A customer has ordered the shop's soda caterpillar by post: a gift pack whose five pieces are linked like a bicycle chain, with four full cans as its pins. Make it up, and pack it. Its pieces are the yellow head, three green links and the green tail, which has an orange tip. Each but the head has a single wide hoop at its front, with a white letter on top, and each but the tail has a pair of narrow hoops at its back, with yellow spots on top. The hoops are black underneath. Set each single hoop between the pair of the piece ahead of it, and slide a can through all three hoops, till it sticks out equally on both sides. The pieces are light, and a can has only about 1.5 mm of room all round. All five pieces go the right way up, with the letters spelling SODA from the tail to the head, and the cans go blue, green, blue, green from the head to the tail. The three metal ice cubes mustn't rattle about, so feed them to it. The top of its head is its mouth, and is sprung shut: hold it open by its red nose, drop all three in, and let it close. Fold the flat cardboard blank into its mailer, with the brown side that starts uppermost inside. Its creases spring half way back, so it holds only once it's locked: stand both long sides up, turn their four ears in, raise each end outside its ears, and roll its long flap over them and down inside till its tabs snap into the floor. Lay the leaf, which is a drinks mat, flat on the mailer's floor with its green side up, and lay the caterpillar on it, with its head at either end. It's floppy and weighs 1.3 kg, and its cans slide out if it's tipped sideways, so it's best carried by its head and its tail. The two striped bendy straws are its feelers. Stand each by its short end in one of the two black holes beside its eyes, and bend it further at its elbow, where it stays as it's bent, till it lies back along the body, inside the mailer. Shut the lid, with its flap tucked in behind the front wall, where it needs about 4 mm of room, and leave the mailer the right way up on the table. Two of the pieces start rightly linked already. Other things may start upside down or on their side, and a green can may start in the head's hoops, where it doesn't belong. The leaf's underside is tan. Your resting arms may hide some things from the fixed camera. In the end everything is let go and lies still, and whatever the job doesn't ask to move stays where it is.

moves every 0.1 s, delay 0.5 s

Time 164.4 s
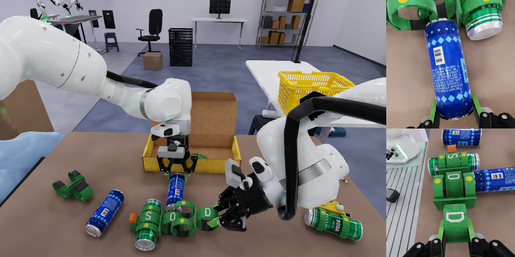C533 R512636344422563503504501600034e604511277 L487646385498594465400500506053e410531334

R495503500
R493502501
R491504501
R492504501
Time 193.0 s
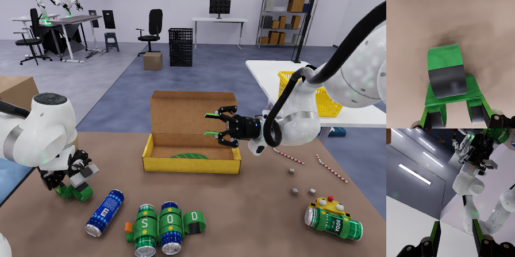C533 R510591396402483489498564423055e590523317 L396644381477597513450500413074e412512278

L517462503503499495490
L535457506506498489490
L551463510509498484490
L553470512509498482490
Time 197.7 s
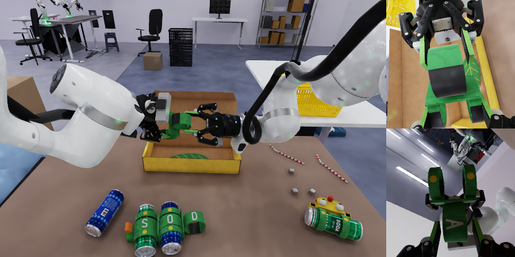C533 R493588394402485489499564423055e586522315 L481598402555565552497564423074e401511280

R500501501499500500460
R500501501499500500466
R500501501500500500466
R500500501500500500466 L501499500500500500514
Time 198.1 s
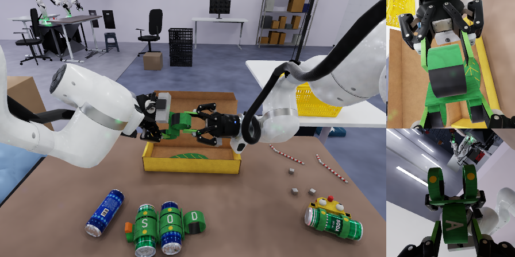C533 R492588394402485489499564423041e586522315 L481598402555565552497564423074e401511280

L501499500500500500513
L501499500500500500513
L500500500500500500507
hold
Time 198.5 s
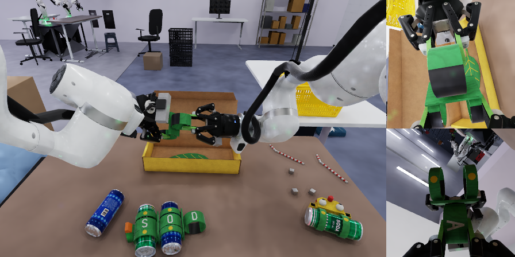C533 R492588394402485489499564423034e586522315 L481598402555565552497564423074e401511280

hold
R507504496506501498490 L494494495
R514508492512502496490 L488488489
R520513482524502491490 L482480482
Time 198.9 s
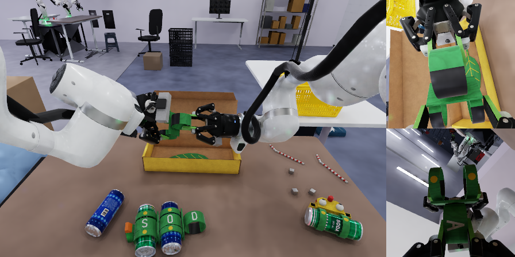C533 R492588394402485489499564423034e586522314 L481598402555565552497564423087e401511279

R520515476533502488490 L480479479
R518517473536500486490 L488488488
R517518472536498487490 L497498496
R518520473535495486490 L503504502
R518519473535493486490 L502501502
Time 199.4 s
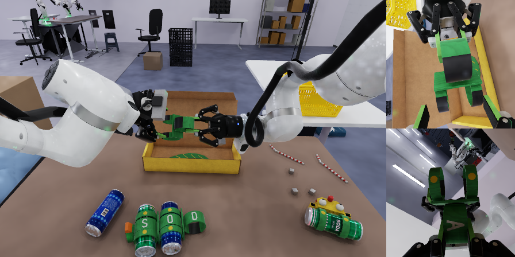C533 R496591392401491489501574433034e588521312 L478594399555565553497565424087e398511275

R518517473535491486490
R517518473534489486490
R518519473533487486490
R518518474533485486490
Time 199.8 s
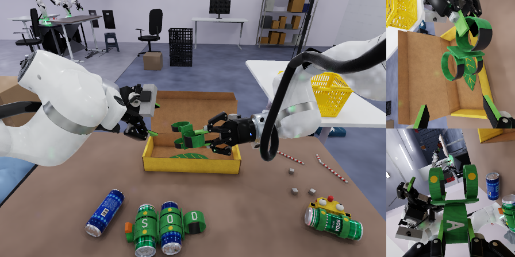C533 R503598383402516489518596480034e595515299 L474590395555565552497564423087e394513265

R519518474532483486490
R519519473530482486490
R519519473529479486490
R519519474528478485490
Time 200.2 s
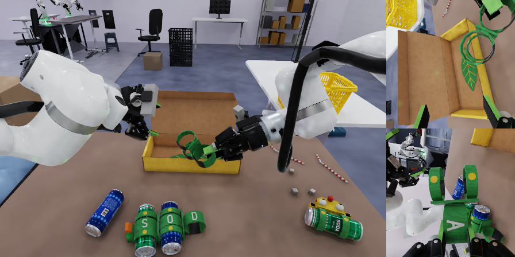C533 R512607371411544490537584539034e603511285 L474590395555565552497564423087e395513266

R519518475526477485490
R519518474525475485490
R519519475522474485490
R518519478520475485490
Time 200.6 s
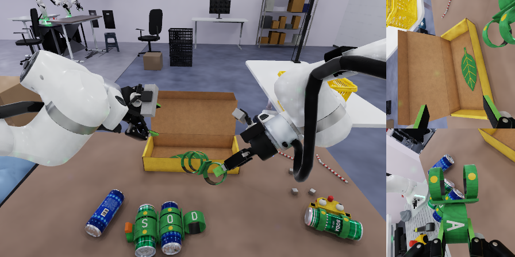C533 R518613362422563492535553577034e609511274 L474590395555565552497564423087e395513266

R511517487511486492490
R506516495504496497490
R502510501
R499504501
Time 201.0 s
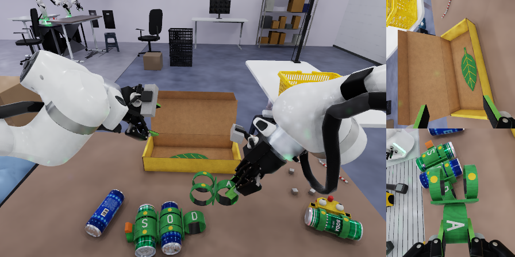C533 R526621351441580494509514599034e613512264 L474590395555565552497564423087e395513266

hold
hold
hold
hold
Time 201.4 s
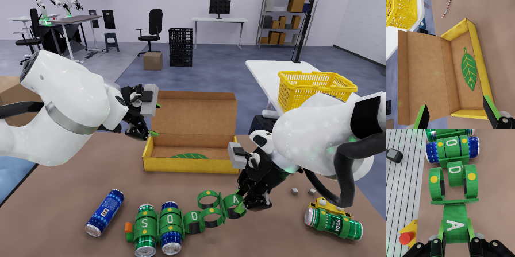C533 R530628347451587496492500600034e614513261 L474590395555565552497564423087e395513266

R501501501500499501490
R500502503
R500502505499498501490
R499503505499497501490
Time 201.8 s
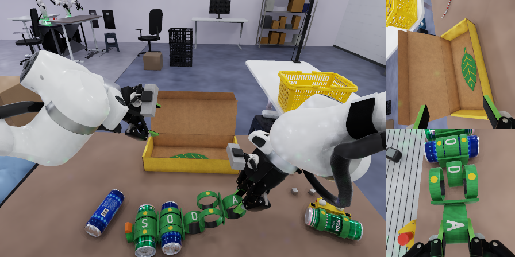C533 R529628347451587496491500600034e614513262 L474590395555565552497564423087e395513266

R497506503
R495510501
R490518499
R489523500
R493517501
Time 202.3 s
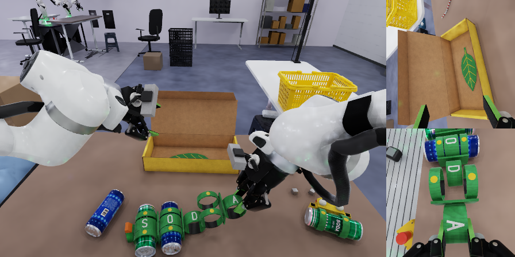C533 R529628348450586494489500599034e613512264 L474590395555565552497564423087e395513266

R493512502
R492509501
R492514499
R493512501
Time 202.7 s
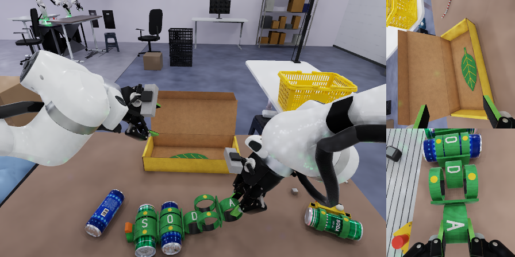C533 R527633348449586493488501599034e610511268 L474590395555565552497564423087e395513266

R494507501
R494504501
R494504500
R492502501
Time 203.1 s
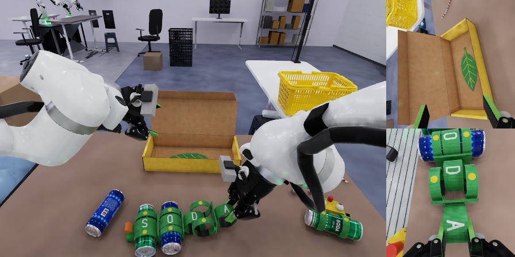C533 R524640347450586493488501599034e605511275 L474590395555565552497564423087e395513266

R492503500
R494503500
R497502501
hold
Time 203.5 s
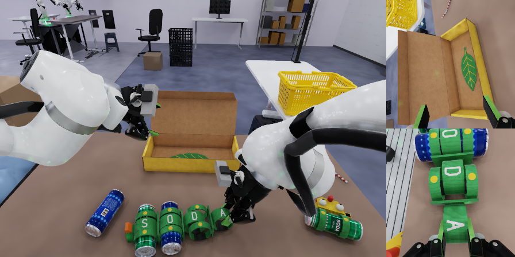C533 R522642347449586493488501599034e602511278 L474590395555565552497564423087e395513266

hold
hold
R500501500501500500514
R500501500501500499514
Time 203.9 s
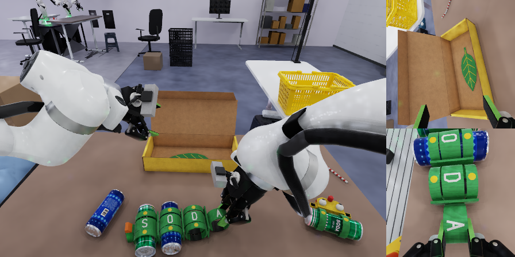C533 R519643347449586493488501599034e601511279 L474590395555565552497564423087e395513266

R500501500500500499514
R500500500500500500508
hold
hold
R504488501 L511504495498502500478
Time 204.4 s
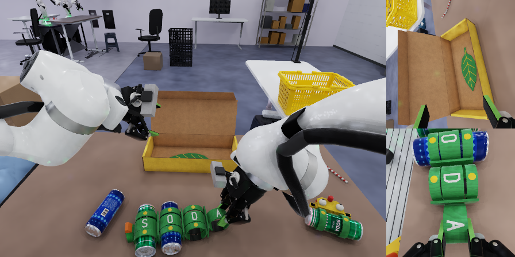C533 R519643347449586494488500599037e601511279 L474590395555565552497564423087e395513266

R507476501 L522509489496504499478
R524465502493509497500 L543514480492506499482
R540464502486519493500 L556516475490507498493
R553474506482526490539 L564512471491508498500
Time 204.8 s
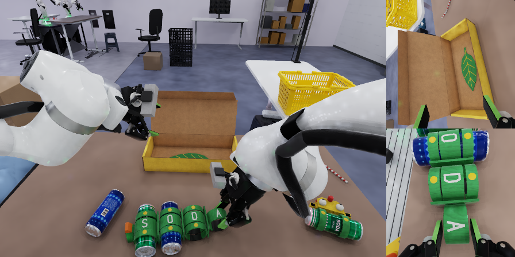C533 R519643347449586494488500599048e601511279 L474590395555565552497564423087e395513266

R554481506480530489539 L562508472492507498500
R555491507480532487537 L562505471493506498500
R556491508481532487527 L562504472494506499500
R556493507483533486518 L562505473496505500500
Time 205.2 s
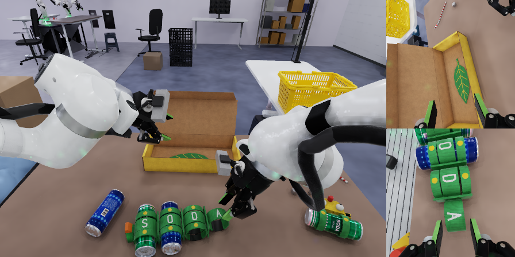C533 R525633349450587494498506600048e607511271 L487594388559568543492558419065e397512269

R557496506483533486508 L562505473497505501500
R557499507484533485500 L562505473499504502500
R556500508485534485500 L562504473500503502500
R556503509487534485500 L557508476502502503500
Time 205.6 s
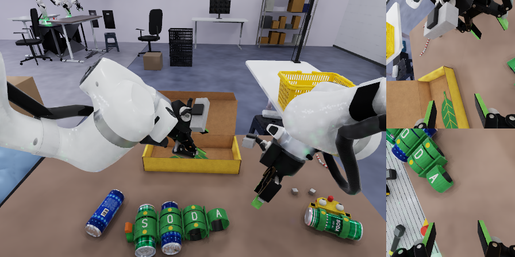C533 R547627352460591488545530584074e611512261 L513597375565570528484549414066e404512276

R533502504493518491500 L536507486502501502500
R533503504492519490500 L529508491502500503500
R519502502494515493500 L524506490
R538505506493520490500 L534514484502500503500
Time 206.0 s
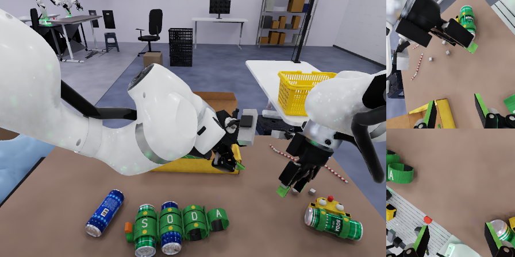C533 R574626356473595482588532535088e607512260 L541599361566572521476546415066e413513286

R522503503496515493500 L527519490503500503500
R536505504494519489500 L535529487505500504500
R535506505493524488500 L539542485507500505500
R543508506493524487500 L541556484508500506500
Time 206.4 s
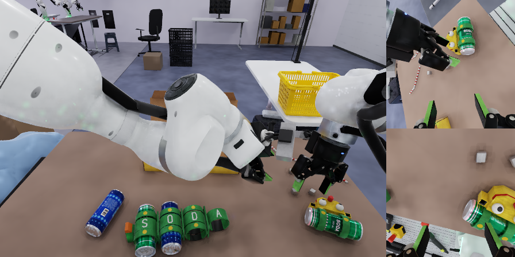C533 R586627357479596479597523507088e605512263 L553602356564574522473548416066e420515294

R521504503496513493500 L530552492506499504500
R505499500499503497500 L523539496503499501500
R499498499 L510518500
L504505502
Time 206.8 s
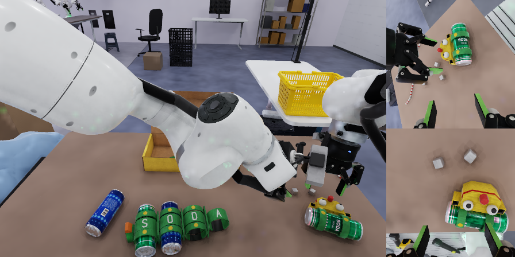C533 R598629359485596477597510477088e603511268 L566612349560576525470551419066e430520298

L499497503
L499498502
L499502500
hold
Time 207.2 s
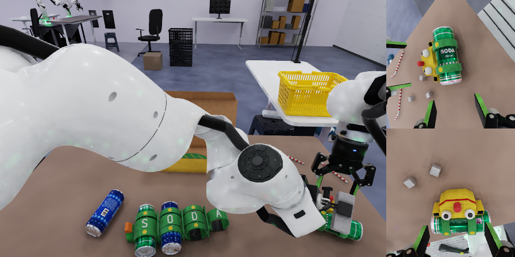C533 R606631361489596475592500462088e603511273 L577631343556577530467554423066e447530296

hold
hold
R501507500
R502515500
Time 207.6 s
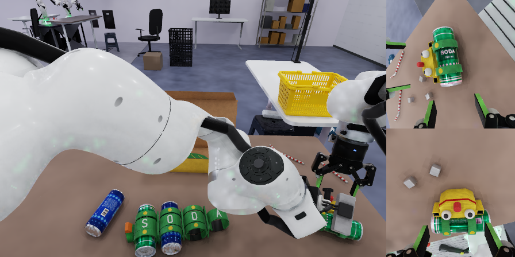C533 R606631361489596475592500461088e603511273 L578631344556577530467554423066e448530296

R503521502 L510513506
R503521503 L521525512
R501524501 L527533514
R499530498 L525530512
R498527497 L516517508
R497519499 L511510506
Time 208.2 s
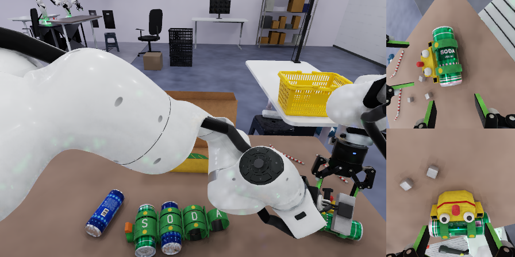C533 R607636360489596474592500461088e603511275 L578632344556577530467554423066e450533297

R498508501 L506505503
R498506501 L504504502
R498503501 L502502501
R498501501
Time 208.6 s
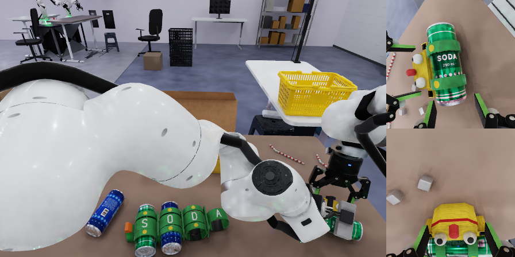C533 R608645359490596474592499461088e604511281 L587644349556577530467554423066e458541300

R498501501500499501460 L500500500500500500460
R499501501500499501460 L500500500500500500460
R499501501500500500460 L500500500500500500460
R499501501500500500460 L499502499500500500460
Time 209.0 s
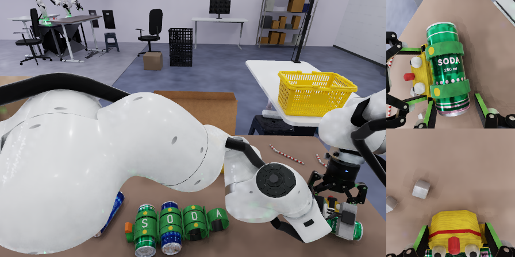C533 R607648359490596474592499461088e604511283 L589646350556577530467554423066e460545301

R499501501500500500460 L499502499500500500460
R499501501500500500460 L499502499500500500460
L499502499
L499502499
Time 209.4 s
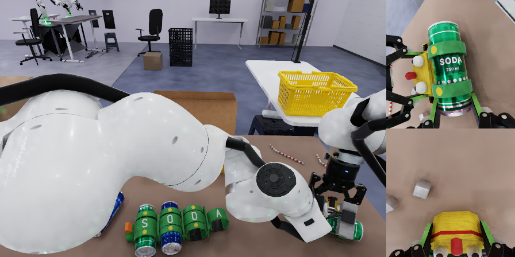C533 R607648359489596474592500462075e604511283 L589646351556577530467554423053e460545301

L499502499
L499502499
hold
L494501501
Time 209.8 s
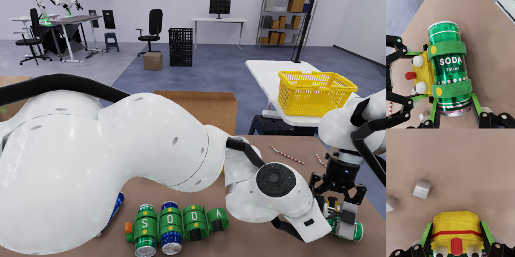C533 R607648359489596474592500462075e604511283 L589646351556577530468555423053e460545301

L489501503
L484501505
L483501506
L490501503
L496501501
